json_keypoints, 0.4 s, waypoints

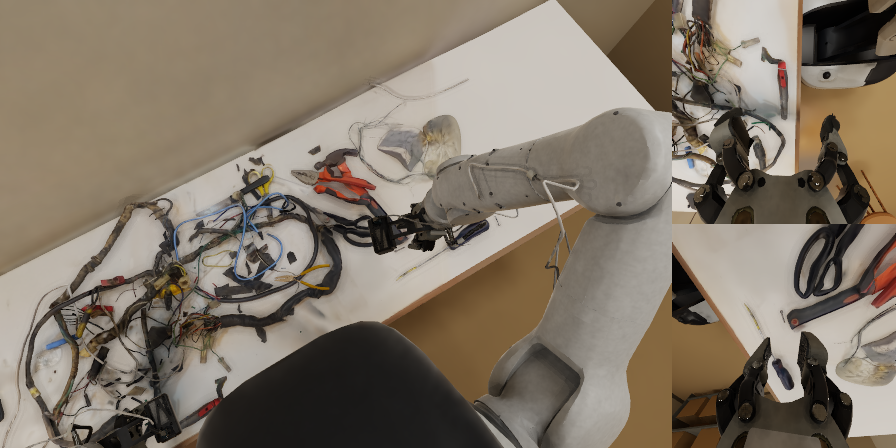R 310 -314 84, 8 22 -97, 94 -34 0, 38. L 236 287 105, -2 -42 -91, -100 4 0, 99. Camera 170 -41 1006, 26 -16 -95, -53 -85 0
{"right": {"points": [300.7, -340.0, 200.7, 283.0, -304.1, 84.0, 337.2, -323.7, 84.0]}, "left": {"points": [237.9, 336.9, 214.1, 176.4, 289.0, 105.3, 295.1, 284.2, 105.2]}}

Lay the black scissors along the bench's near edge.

{"right": {"points": [377.4, -261.8, 198.1, 365.5, -217.9, 80.2, 421.9, -273.9, 80.4]}, "left": {"points": [237.9, 336.9, 214.1, 176.0, 288.9, 105.3, 295.5, 284.2, 105.1]}}
